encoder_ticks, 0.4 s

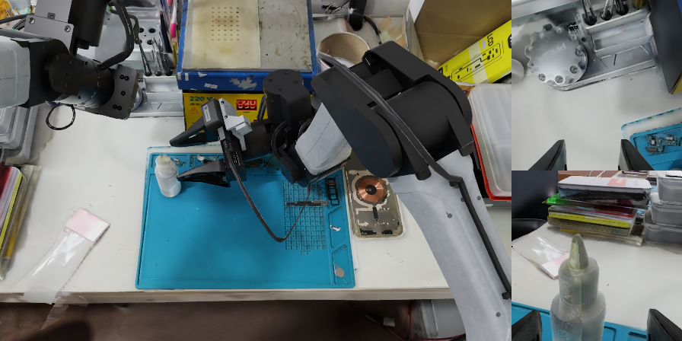R joints 29 155 75 63 -74 -19, 334 96 70, -24 97 -8, 97 25 5, 58. L joints -16 101 57 -16 -5 1, 399 187 152, 51 -4 -86, -24 -97 -9, 29. Camera -2 -3 697, 45 -2 -89, -1 -100 2
2383,3813,2903,2765,1210,1830,58,1872,3195,2700,1861,1986,2062,29

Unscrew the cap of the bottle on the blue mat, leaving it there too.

2411,3868,2961,2720,1213,1832,52,1764,3312,2911,1444,2036,2129,24
